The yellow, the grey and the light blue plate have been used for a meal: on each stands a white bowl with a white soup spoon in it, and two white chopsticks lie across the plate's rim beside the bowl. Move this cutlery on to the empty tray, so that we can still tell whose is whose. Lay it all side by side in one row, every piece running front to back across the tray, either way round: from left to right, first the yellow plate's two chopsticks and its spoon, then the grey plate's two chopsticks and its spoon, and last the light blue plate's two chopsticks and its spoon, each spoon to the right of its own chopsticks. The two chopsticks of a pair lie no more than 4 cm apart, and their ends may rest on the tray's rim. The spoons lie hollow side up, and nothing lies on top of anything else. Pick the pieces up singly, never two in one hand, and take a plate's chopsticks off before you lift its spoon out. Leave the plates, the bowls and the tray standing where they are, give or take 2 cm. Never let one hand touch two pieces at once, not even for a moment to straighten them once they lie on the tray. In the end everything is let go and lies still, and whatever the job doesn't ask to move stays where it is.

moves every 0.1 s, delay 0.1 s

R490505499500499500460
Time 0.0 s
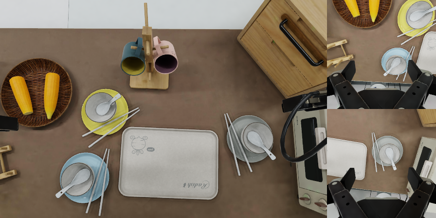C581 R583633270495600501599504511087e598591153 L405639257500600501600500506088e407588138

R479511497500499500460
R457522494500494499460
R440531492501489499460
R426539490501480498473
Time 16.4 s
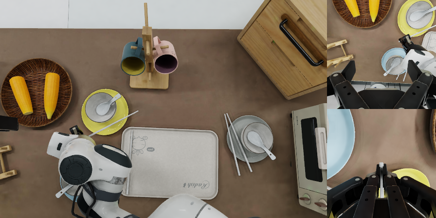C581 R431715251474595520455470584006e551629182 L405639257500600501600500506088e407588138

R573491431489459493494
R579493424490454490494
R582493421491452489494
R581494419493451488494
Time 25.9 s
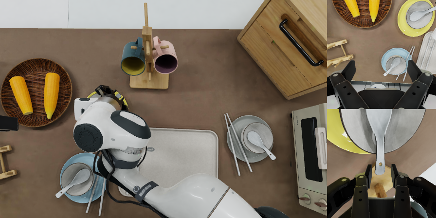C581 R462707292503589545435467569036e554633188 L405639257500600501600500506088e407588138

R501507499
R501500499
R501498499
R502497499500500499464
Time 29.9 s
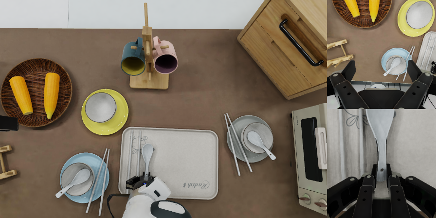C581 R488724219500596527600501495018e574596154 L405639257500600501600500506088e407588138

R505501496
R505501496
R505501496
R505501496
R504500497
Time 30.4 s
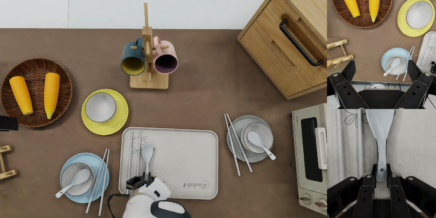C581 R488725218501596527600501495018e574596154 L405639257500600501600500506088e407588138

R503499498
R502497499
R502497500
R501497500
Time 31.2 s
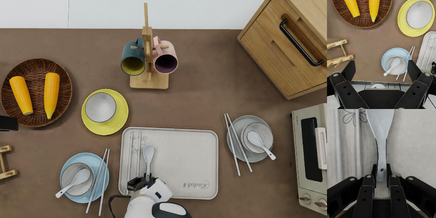C581 R489725218501596528600501495018e575595154 L405639257500600501600500506088e407588138

hold
R500501500500500499514
R500501500500500499511
R500501500500500499511
hold
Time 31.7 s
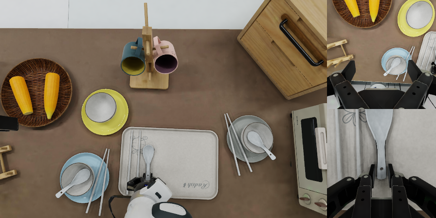C581 R489725218501596528600501495027e575595154 L405639257500600501600500506088e407588138

hold
hold
hold
hold
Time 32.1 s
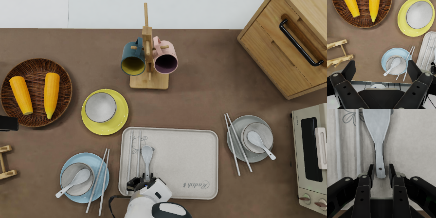C581 R489725218501596528600500496028e575595154 L405639257500600501600500506088e407588138

hold
hold
hold
R498500501
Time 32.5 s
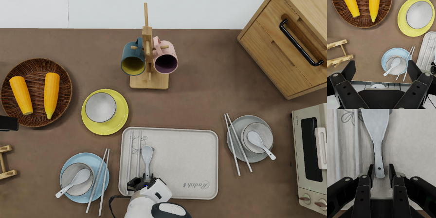C581 R490725218502596528600500495028e575595153 L405639257500600501600500506088e407588138

R498500501
R499489501
R499479501
R517469502
R534462501498498501500
R562464500494495501500
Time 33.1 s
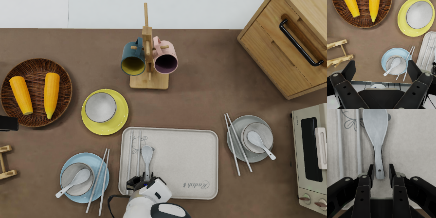C581 R490720219502596529600499494028e577594151 L405639257500600501600500506088e407588138

R585470501492493501500
R601478500490491501500
R606483498490490501500
R605486496489489502500
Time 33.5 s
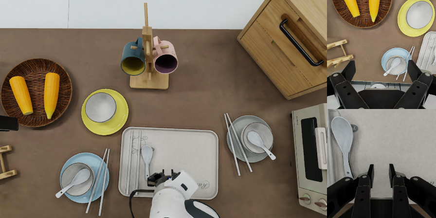C581 R508713223502597523600498498028e587590143 L405639257500600501600500506088e407588138

R602488495489489502500
R599488494490489502500
R596489495490489503500
R591493495490489503500
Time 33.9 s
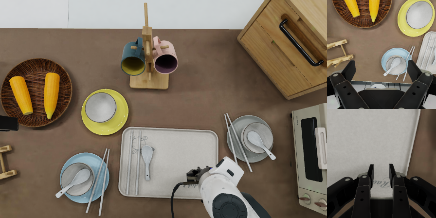C581 R543710225503599511600496508028e601588132 L405639257500600501600500506088e407588138

R587498495490489503500
R569508495493492503500
R553516495495493503500
R530520495498495503500
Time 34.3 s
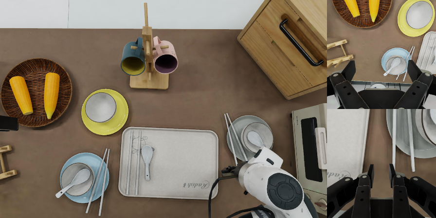C581 R568709226503600502599497515028e608588126 L405639257500600501600500506088e407588138

R516521496500496502500
R506519499501497502500
R503518501502497502500
R502513503502497502500
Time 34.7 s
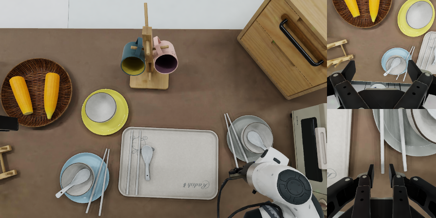C581 R575714224502600498599499517028e608588127 L405639257500600501600500506088e407588138

R503508504502497502500
R503505504502497502500
R503503504502498502500
R503502504502498502500
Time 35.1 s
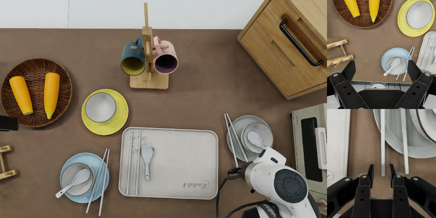C581 R575717224502600498598498518028e607588129 L405639257500600501600500506088e407588138

R503502504502498502500
R503502502502498502500
R501502501
hold
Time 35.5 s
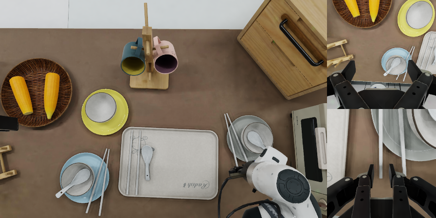C581 R576717225501600500598499519028e607588129 L405639257500600501600500506088e407588138

R498500499
R498499499
R498499499
R498499499
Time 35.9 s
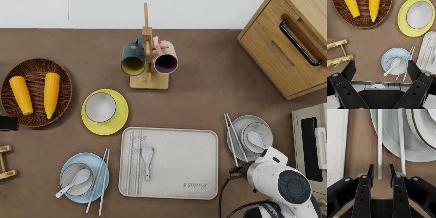C581 R576718225501600500598499520028e607588129 L405639257500600501600500506088e407588138

R498499499
R499499499
hold
hold
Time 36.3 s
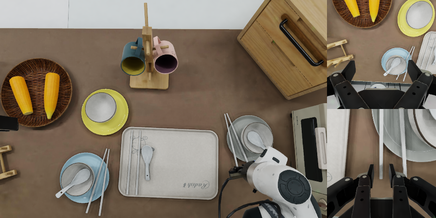C581 R575718225500600500598500520028e607588129 L405639257500600501600500506088e407588138

hold
R500508500
R499518502
R499522502
R500524502
R501518502
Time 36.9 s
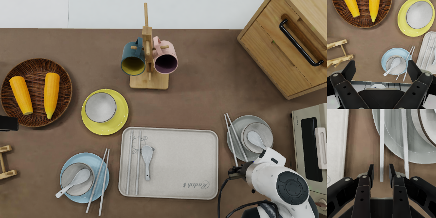C581 R575721225499600501598500520028e606588130 L405639257500600501600500506088e407588138

R501512503
R500506503
R500502503
R500500503499500500471
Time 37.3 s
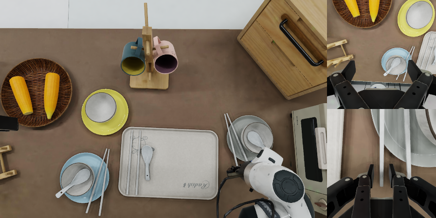C581 R575724225500600501598500520028e605588133 L405639257500600501600500506088e407588138

R500500503499500500471
R500500503499500499472
R501500503500500499489
R500488502500500499494
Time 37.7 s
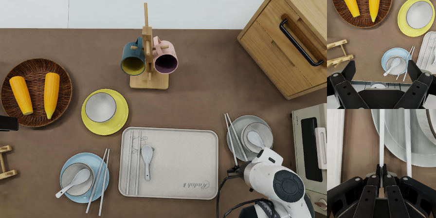C581 R575724225499600500598501520006e605588133 L405639257500600501600500506088e407588138

R499477501500500499494
R483469497499501499494
R467464491
R442468485499505499494
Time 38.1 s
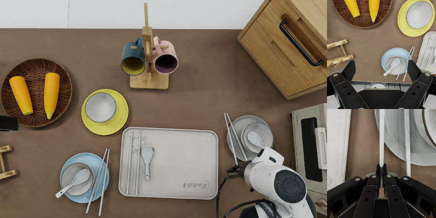C581 R573719225499600501598500520006e605588131 L405639257500600501600500506088e407588138

R424475479499508499494
R412484476499510499494
R409490475499512499494
R409494477498512499494
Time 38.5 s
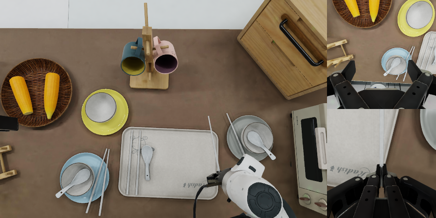C581 R551712220498600502599501516006e604588128 L405639257500600501600500506088e407588138

R410497479497513498494
R409500480497513498494
R407503481497513498494
R415510483497512498494
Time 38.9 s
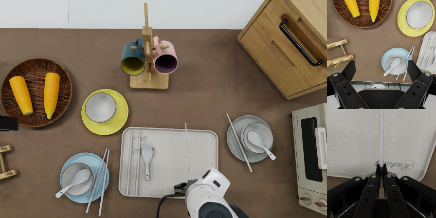C581 R524709213498600503600502506006e597588132 L405639257500600501600500506088e407588138

R423516485496510498494
R443525490496508497494
R459531495497506497494
R477532500498504497494
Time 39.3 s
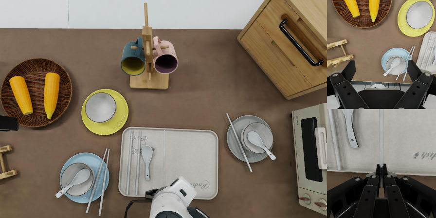C581 R503713207498600501600502499006e588589141 L405639257500600501600500506088e407588138

R487530503500503497494
R493525504501503498494
R495521504502502498494
R496517504502502498494
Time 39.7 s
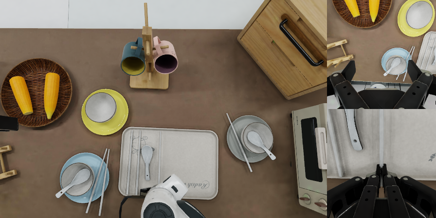C581 R500720206498600498600502497006e582591147 L405639257500600501600500506088e407588138

R497516503503502498494
R498512503503502498494
R498509503503501498494
R499506502502501498494
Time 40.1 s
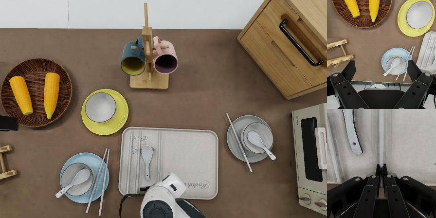C581 R499724207498600498600502497006e580592149 L405639257500600501600500506088e407588138

R499504502502501498494
R499504502502502498494
R499504502502502498494
R499503501502501498494
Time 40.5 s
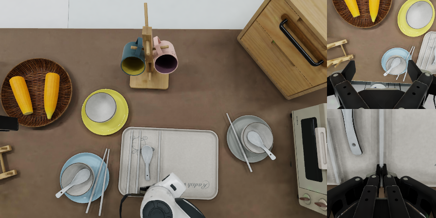C581 R499725207499600499600501496006e580593150 L405639257500600501600500506088e407588138

R498503501
R498501501
hold
hold
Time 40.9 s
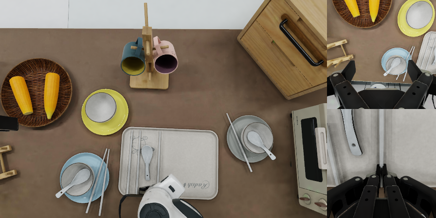C581 R499726207500600500600500496006e579593150 L405639257500600501600500506088e407588138

hold
hold
hold
hold
R501500499500500500514
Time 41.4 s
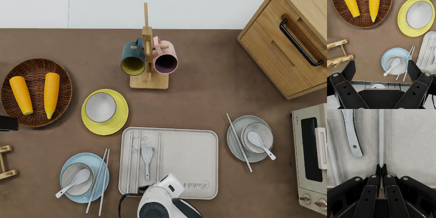C581 R498726207500600500600500495006e579593150 L405639257500600501600500506088e407588138

R501500499500500500508
R501500499500500500508
hold
hold
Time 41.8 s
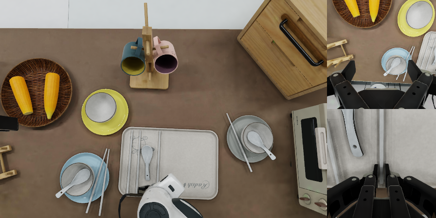C581 R498726207500600500600500495014e579593150 L405639257500600501600500506088e407588138

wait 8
R502491500
R502482500
R517474502
R531469504
R555469508499496500500
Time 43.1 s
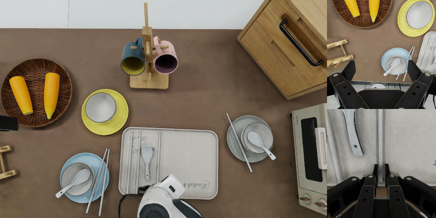C581 R500723208500600501600500495013e581592148 L405639257500600501600500506088e407588138

R575473510498492500500
R588477510498489501512
R592480508498487502512
R592482506498486502512
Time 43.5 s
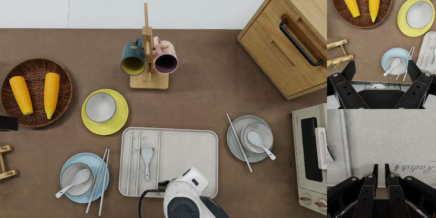C581 R516717213502600502600498500014e589589142 L405639257500600501600500506088e407588138

R590483504498485502500
R589483504498485502500
R588483506499484502500
R589484508500484502500
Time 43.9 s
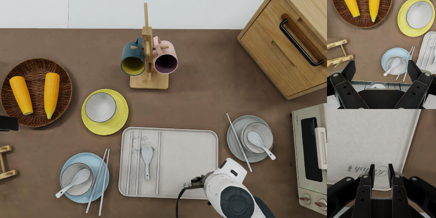C581 R546712218501600500599499514026e601588130 L405639257500600501600500506088e407588138

R590485509500483501500
R585490508500485501500
R579495508500486500500
R562505505500489500500
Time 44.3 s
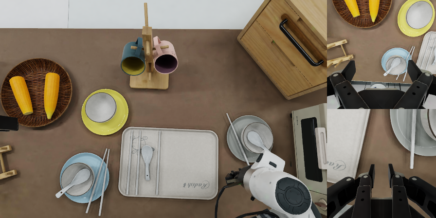C581 R573710223500600500596500527026e608589122 L405639257500600501600500506088e407588138

R546513503500492500500
R527517502500494500500
R515518503501495500500
R508517504501496500500
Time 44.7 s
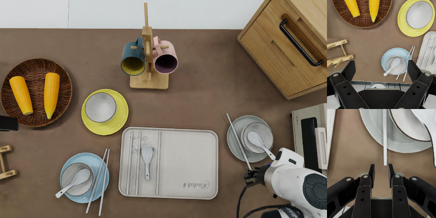C581 R586713223500600499595500533026e610589121 L405639257500600501600500506088e407588138

R506515505501497500500
R506510505
R506505506
R506502506
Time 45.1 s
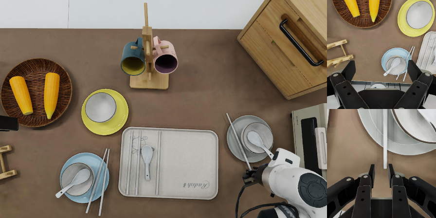C581 R586717223500600499594500533026e609589124 L405639257500600501600500506088e407588138

R506500506
R506500506
R506500505
R506500504
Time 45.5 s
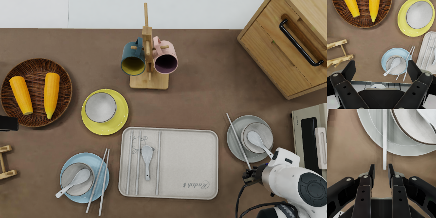C581 R586717223500600499594500534026e609589124 L405639257500600501600500506088e407588138

R504500503
R502500502
hold
hold
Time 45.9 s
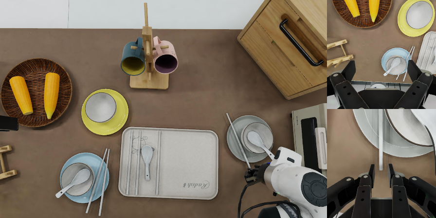C581 R588717224500600500594500535026e609588124 L405639257500600501600500506088e407588138

hold
R499509501
R499519502
R499523501
R500523500
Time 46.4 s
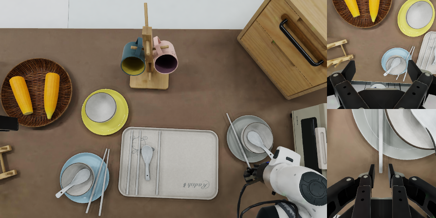C581 R588719225500600501593500536026e608588126 L405639257500600501600500506088e407588138

R500516499
R500509499
R500503499
R500499499
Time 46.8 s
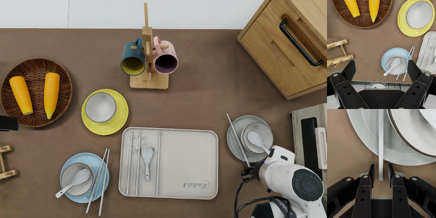C581 R587724225501600500593500536026e606588131 L405639257500600501600500506088e407588138

R500497499500501501474
R500496499500501501474
R500496499500501501475
R500496499500500501492
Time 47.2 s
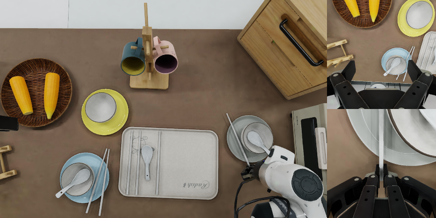C581 R587725225501600500593500536007e606588131 L405639257500600501600500506088e407588138

R494486496500500501494
R489477493500501501494
R481468490500501500494
R474462488
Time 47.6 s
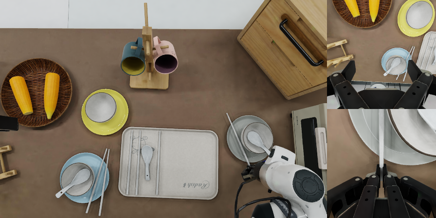C581 R587723225500600500593500536006e607588130 L405639257500600501600500506088e407588138

R457466484500505501494
R443473480499509501494
R425482475499513501494
R414487473498515501494
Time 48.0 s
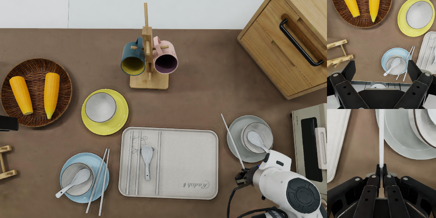C581 R576714222501600502594499534006e608589122 L405639257500600501600500506088e407588138

R408490472498517501494
R407492472497518501494
R407494473497519501494
R406496473496519500494
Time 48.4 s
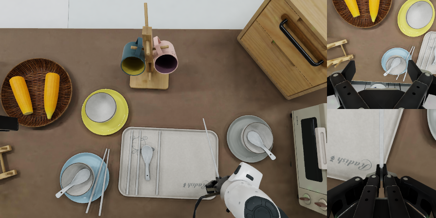C581 R550711215500600504598499521006e604588122 L405639257500600501600500506088e407588138

R406499474495519500494
R405501474495519500494
R415509476495516500494
R424516477495514500494
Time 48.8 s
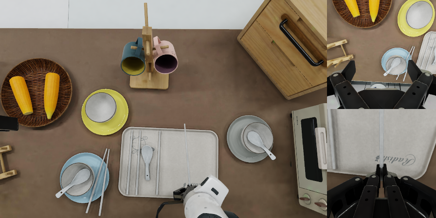C581 R524710209500600505600500506006e597588129 L405639257500600501600500506088e407588138

R444524482495510500494
R459529487495507500494
R475529493497505500494
R485527496498504499494
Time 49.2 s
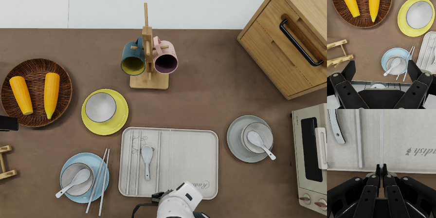C581 R510715204499600502600501499006e590589137 L405639257500600501600500506088e407588138

R490522496499503499494
R491518496499503499494
R492515496
R493513496
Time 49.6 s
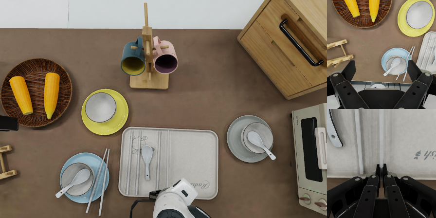C581 R508723204500600500600500498006e586590143 L405639257500600501600500506088e407588138

R494509496
R494506496
R495503496
R495501496
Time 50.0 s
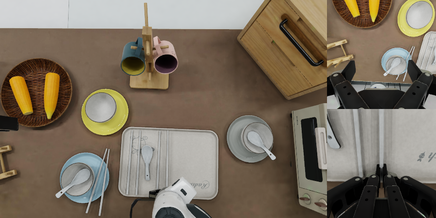C581 R507725204500600500600500498006e584591145 L405639257500600501600500506088e407588138

R495501496
R495501496
R495501496
R495501497
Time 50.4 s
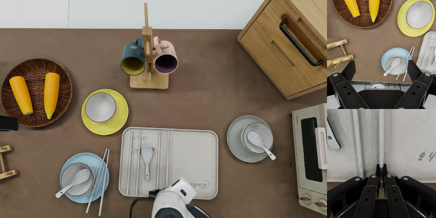C581 R507725204500600500600500496006e584591145 L405639257500600501600500506088e407588138

R497500498
hold
hold
hold
